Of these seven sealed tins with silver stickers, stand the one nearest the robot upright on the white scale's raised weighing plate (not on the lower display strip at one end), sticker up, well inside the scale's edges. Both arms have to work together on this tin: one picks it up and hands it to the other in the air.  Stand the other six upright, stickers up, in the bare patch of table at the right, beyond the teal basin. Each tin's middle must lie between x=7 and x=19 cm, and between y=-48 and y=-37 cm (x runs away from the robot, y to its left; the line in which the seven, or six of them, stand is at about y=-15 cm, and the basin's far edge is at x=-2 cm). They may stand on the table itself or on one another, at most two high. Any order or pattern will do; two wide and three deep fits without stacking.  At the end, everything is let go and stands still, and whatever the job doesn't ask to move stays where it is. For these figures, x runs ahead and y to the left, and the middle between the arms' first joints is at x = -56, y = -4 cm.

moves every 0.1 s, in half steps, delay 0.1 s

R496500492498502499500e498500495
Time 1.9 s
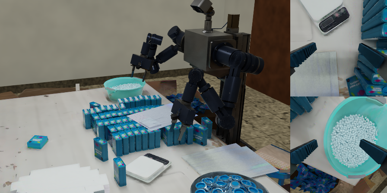C520 R483678819474596490415482550091e506654870 L534688612472595491468500595091e597668612

R489502471496508499500e489498483 L501500496
R479506439490516499500e477498462 L501500496
R469506410485522499500e470496447
R462506387485528499500e462488429
R459504366485530501500e456480414
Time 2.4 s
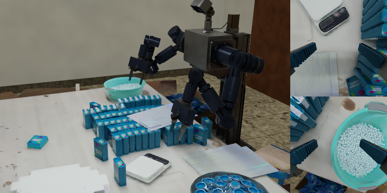C520 R477680800474595485425489565091e501652860 L534688612472595491468500595091e597668612

R456500355485532507500e459474407
R456498350486534510500e461466401
R458492351485532514500e468460399
R457482353482530519500e474454399
R458476362483526524500e481450404
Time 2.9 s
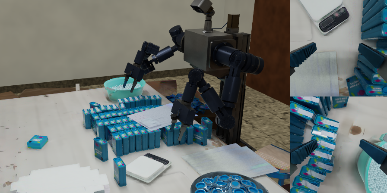C520 R465679760459589482450495587091e492643835 L534688612472595491468500595091e597668612

R464474376483522524500e491452412
R470472394483520524500e497456425
R474470412486514522500e500460436
R481474436489508517500e501470456
R491484465492506510500e502484475
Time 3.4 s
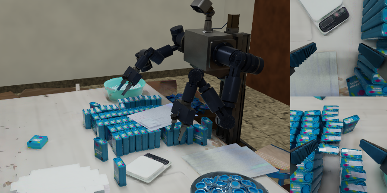C520 R457672733439576479466499594091e490633816 L534688612472595491468500595091e597668612

R498494489e501496492
hold
hold
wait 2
R491536488e509520499
R480604467500498500500e528556493
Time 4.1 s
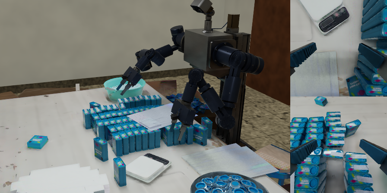C520 R455673730436574478467500595091e491633813 L534688612472595491468500595091e597668612

R482618466e534564493
R496560488e518532498
R503514499
hold
hold
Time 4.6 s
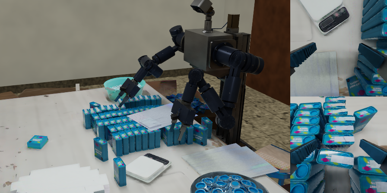C520 R453689726437575477466500594091e496642812 L534688612472595491468500595091e597668612

hold
R500502500
R498504499
R498504499
R498504499e520530499
R498504499e522534497
R500504500
R498504499
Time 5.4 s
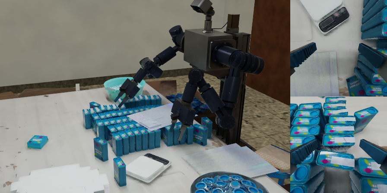C520 R453690726437574477466500594091e499645812 L534688612472595491468500595091e597668612

R496504499
R498504499e515520499
R498506499e518524498
R500508500
R498504499
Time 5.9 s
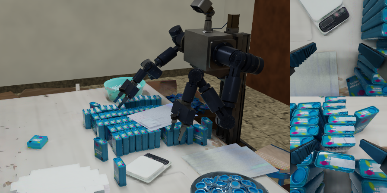C520 R452691726437574477466500594091e501648811 L534688612472595491468500595091e597668612

R499504497
R498504499
R498504499e513516498
R496504499e516518497
R499506497
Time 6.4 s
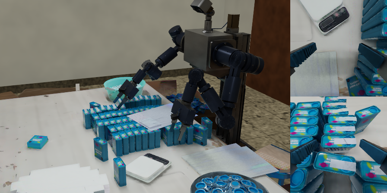C520 R451692726437574477466500594091e502649811 L534688612472595491468500595091e597668612

R498504499
R498504499
R498504499
hold
hold
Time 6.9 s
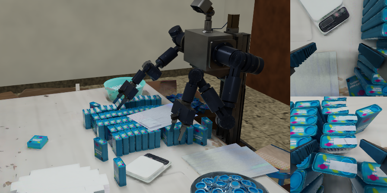C520 R451692725437574477466500594091e503650811 L534688612472595491468500595091e597668612

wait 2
R494508498
R491516497
R490518499
R490518499
R491518497
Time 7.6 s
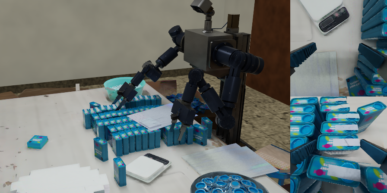C520 R448696725437574477466500594091e503651810 L534688612472595491468500595091e597668612

R490518499
R496510499500500500478
R500502500500500500478e508508496
R500500500500500500486e507508498
R500500500500500500486
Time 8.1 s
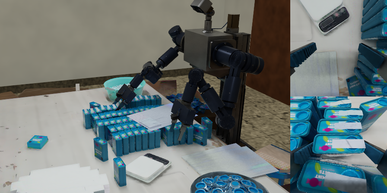C520 R447698724437574477466500594084e504652811 L534688612472595491468500595091e597668612

R500500500500500500486
R494464521
R488428545
R485414554
R486416550
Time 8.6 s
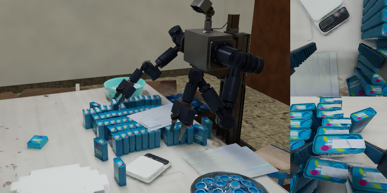C520 R446687732437575477466500594084e501650815 L534688612472595491468500595091e597668612

R486416552
R486418550e486488516
R486416550e488488510
R486416552
R492454529
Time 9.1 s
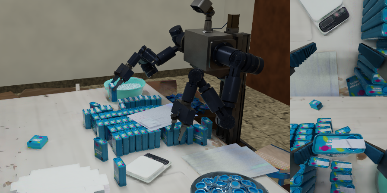C520 R443664745437575477466500594084e496646820 L534688612472595491468500595091e597668612

R497490508
hold
hold
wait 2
R490500503e500498500
R468504507498506499490e498498499
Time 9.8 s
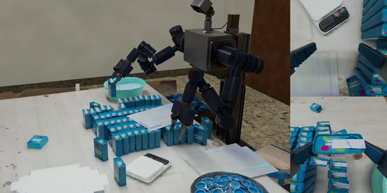C520 R442662746437574477466500594084e494644821 L534688612472595491468500595091e597668612

R439508516496516499490e498496499
R415514525496520501490e499496497
R395520537497522501490e498496499
R388528551498524499490e496496499
R387534566498526499490e497496501
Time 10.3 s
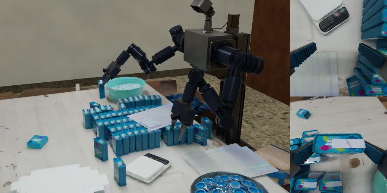C520 R415669757434574489487503599084e493643821 L534688612472595491468500595091e597668612

R393540574500526500490e497496501
R404544578502522501490e497496501
R419546577504520499490e497498501
R438542571504516499490e498498499
R457532555503510499490e499500502
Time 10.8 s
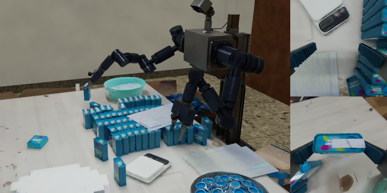C520 R394679776433574502504501600084e493642821 L534688612472595491468500595091e597668612

R477522534503506499490e500500500
R493508513e500500500
hold
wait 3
R496510501
R493518502
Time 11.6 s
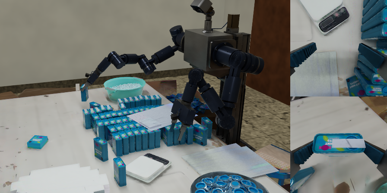C520 R391682780433574504507500600084e493642821 L534688612472595491468500595091e597668612

R491522501
R491522501
R493522502
R493522502
R493522502
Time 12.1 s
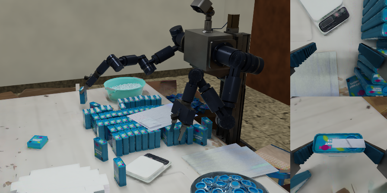C520 R388688780433574504507500600084e493642820 L534688612472595491468500595091e597668612

R491522501
R491520501
R493520502
R493522502
R491522501
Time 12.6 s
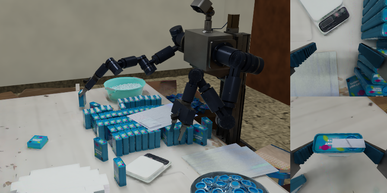C520 R386694781433574505507500600084e494643819 L534688612472595491468500595091e597668612

R491522501
R493522502
R496516499
R498510499
R500504500500500500514
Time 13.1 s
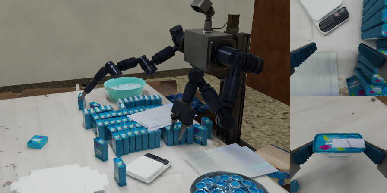C520 R385699781433574505507500600084e494643817 L534688612472595491468500595091e597668612

R500500500500500500508
hold
hold
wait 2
R500476500
R500450500
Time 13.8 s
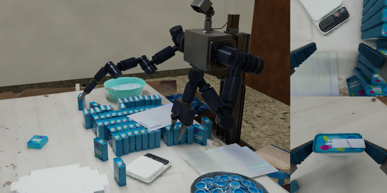C520 R385697781433574505507500600092e494642817 L534688612472595491468500595091e597668612

R515434476
R531428454
R538426448
R539426446e505484462
R520458469e506492472
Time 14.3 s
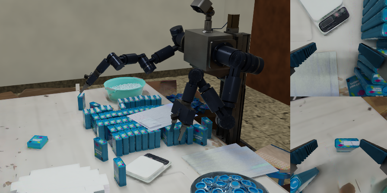C520 R392677770433574505507500600092e493638814 L534688612472595491468500595091e597668612

R506488489
hold
hold
hold
R503496492e500500500
R511486468498496506500e500500500
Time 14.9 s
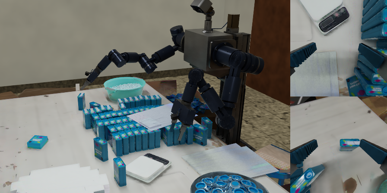C520 R393676769433574505506500600092e493638811 L534688612472595491468500595091e597668612

R527476437495490509500e501504503
R548478413495484509500e503504503
R572486394497478509500e504504501
R596506388498474506500e504506501
R619532388500472500500e504506499
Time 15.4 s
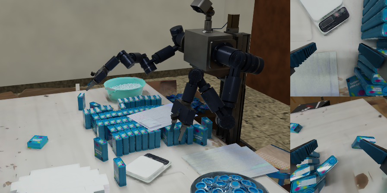C520 R409671744428568490489504599092e494638812 L534688612472595491468500595091e597668612

R633554401504470495500e504506499
R636566423506472494500e504508499
R625570447507476492500e504508499
R597560471507482492500e504506499
R560538487506490494500e503504499
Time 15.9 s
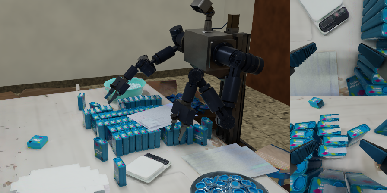C520 R443688725437574477466500594092e495640812 L534688612472595491468500595091e597668612

R522514497e501500498
R505502498
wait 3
R500502500
R499502497500502500500
R499502496
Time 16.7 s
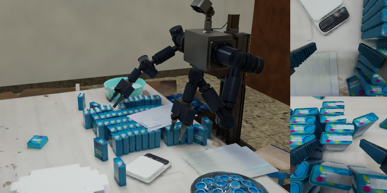C520 R445690725437575478466500594092e496641811 L534688612472595491468500595091e597668612

R499502496500502500500e521526488
R499502496e526530488
R499504496498504499500
R499504496
hold
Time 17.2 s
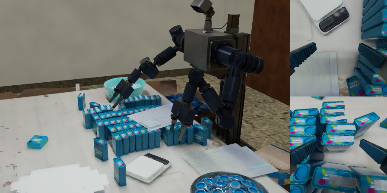C520 R444690724437575479468500595092e500644808 L534688612472595491468500595091e597668612

R499502497e515516495
R496504499e517520493
R500506500
R498504499
R496504499
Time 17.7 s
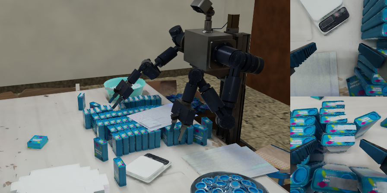C520 R444691724437575479469500595091e502647807 L534688612472595491468500595091e597668612

R498506499
R498504499e513514494
R496504499e515514493
R499506497
R498504499
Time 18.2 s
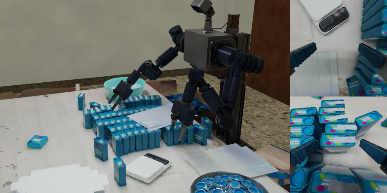C520 R443692724437575479469500595091e503648807 L534688612472595491468500595091e597668612

R498504499
R498504499
R496504499
R496504499e513510494
R498504499e513512494
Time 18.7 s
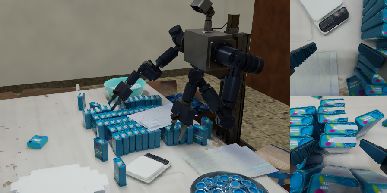C520 R442693723437574479469500595091e504649806 L534688612472595491468500595091e597668612

R501504498
hold
hold
hold
R496506499
R491514497
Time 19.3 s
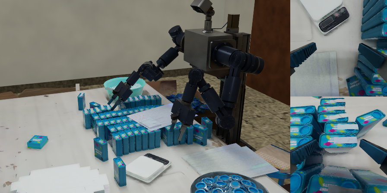C520 R442694723437575479469500595091e505650806 L534688612472595491468500595091e597668612

R489516496
R491516495
R491514495
R491514497
R494510498500498500478
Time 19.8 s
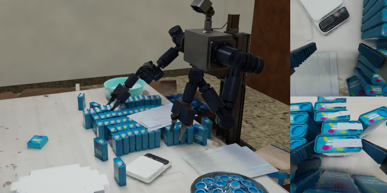C520 R438698722437574479469500595091e506650805 L534688612472595491468500595091e597668612

R498502499500498500478
R500500500500500500486
R500500500500500500486e508506496
R500500500500500500486
R501468528
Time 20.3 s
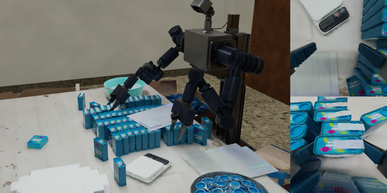C520 R438698722437574478468500595084e505650807 L534688612472595491468500595091e597668612

R499434555
R495426566
R495424566
R495424568
R495424566
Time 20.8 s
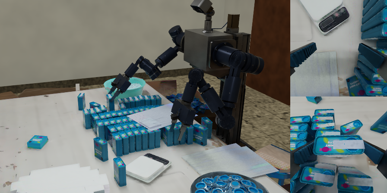C520 R439680738438575478467500594084e500650815 L534688612472595491468500595091e597668612

R495456538
R497490509e505508498
Re508510494
hold
hold
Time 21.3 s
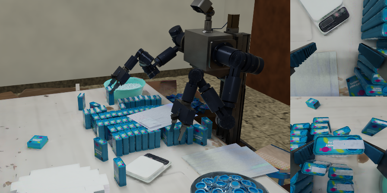C520 R439674742437575478467500595084e498649819 L534688612472595491468500595091e597668612

hold
hold
hold
hold
R484508509500504500490e496496505
R442530537503516499490e483484517
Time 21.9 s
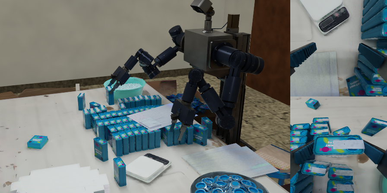C520 R436676744437575481470500596084e496647821 L534688612472595491468500595091e597668612

R396550577503534497490e472470530
R367556616503544499490e467462539
R359546639501546503490e467460544
R381530636499542504490e474466537
R425514592497528501490e485478524
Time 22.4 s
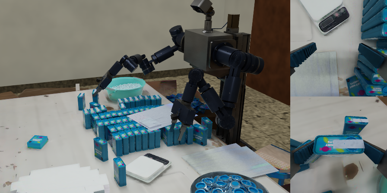C520 R406687773434575504506499600084e491642827 L534688612472595491468500595091e597668612

R469504538499512502490e493490508
R496500505
hold
hold
hold
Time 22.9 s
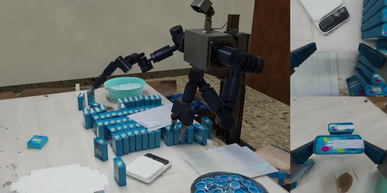C520 R402688777434575508511499599084e490639830 L534688612472595491468500595091e597668612

R495508502
R490516503
R489520502
R489520502
R490518503e510518489
R489518502e511518487
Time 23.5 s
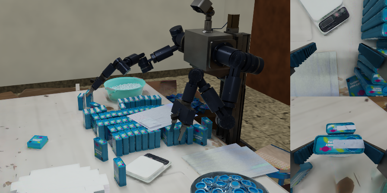C520 R398692779433574508511500599084e490640829 L534688612472595491468500595091e597668612

R489520500
R490520503
R490518503
R489518502
R493516502
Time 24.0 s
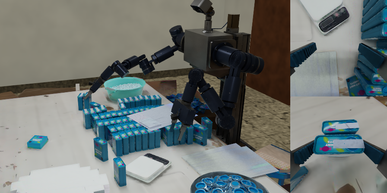C520 R395697779433574508512500599084e492643826 L534688612472595491468500595091e597668612

R498512499e510514491
R501504498500500500514e510512491
R503502499499500497508
hold
hold
